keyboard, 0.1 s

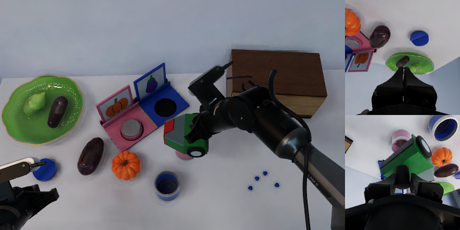R 49 647 343, -34 89 32, -74 -4 -67, 24. L -312 662 192, -7 78 62, -96 12 -27, 0. Camera 855, -2 87 49, 100 2 0

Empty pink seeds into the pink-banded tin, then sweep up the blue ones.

R> d18 f13 s15 q2 x15 L> a1 r1
